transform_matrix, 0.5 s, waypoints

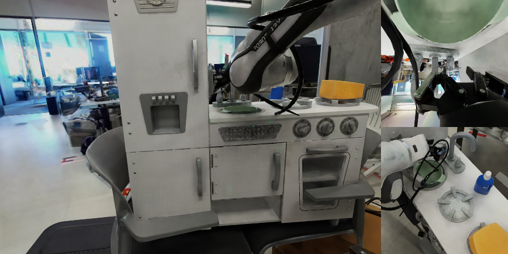R 949 41 151, 84 5 -54, -5 100 2, 60. Camera 211 407 215, 92 -30 -24, -32 -95 -5
matrix: -0.536 -0.045 0.843 0.949 -0.007 0.999 0.049 0.041 -0.844 0.021 -0.535 0.151; gripper: 0.060

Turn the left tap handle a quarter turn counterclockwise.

matrix: -0.536 -0.055 0.842 0.968 -0.027 0.998 0.048 0.042 -0.844 0.003 -0.537 0.148
